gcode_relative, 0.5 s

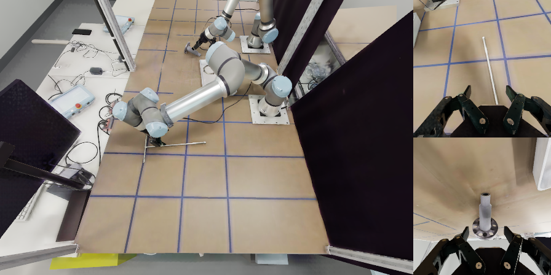R 535 -203 80, 63 -26 -73, 38 93 -1, 88. L 663 643 70, -48 -4 -88, 5 100 -7, 88. Camera 454 1085 914, -2 -47 -88, -100 -1 3

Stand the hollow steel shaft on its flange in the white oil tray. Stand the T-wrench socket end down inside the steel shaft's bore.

T2 G91 G1 X-0.6 Y5.1 Z-4.9 A1.0 B0.3 C2.1 S87.6
